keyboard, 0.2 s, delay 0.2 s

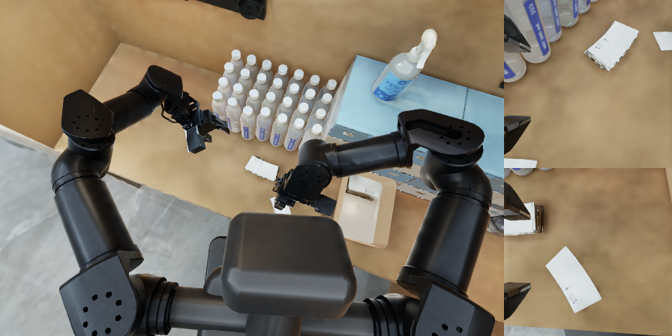R 103 845 158, -6 99 15, -40 11 -91, 72. L -122 866 378, 45 89 -6, -88 43 -22, 72. Camera 962, 0 96 28, 100 0 0

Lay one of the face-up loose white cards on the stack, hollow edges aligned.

L> a53 f24 w13 i2 j12
